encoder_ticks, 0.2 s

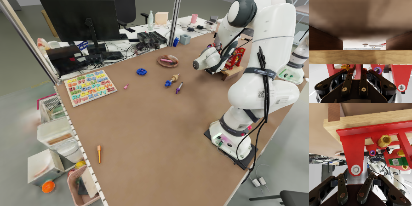R joints 9 20 13 -120 95 125 47, 526 -102 193, 5 94 -35, -99 10 12, 65. L joints -33 37 -4 -119 -114 110 -21, 391 -39 120, -11 -99 -11, 99 -11 0, 19. Camera 4 1086 669, 47 -45 -76, -62 -78 7
2155,2280,2193,682,3129,3469,2585,65,1674,2470,2002,695,753,3297,1812,19

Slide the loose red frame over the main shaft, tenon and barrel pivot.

2155,2280,2193,682,3129,3469,2585,24,1675,2482,2001,705,757,3287,1814,0
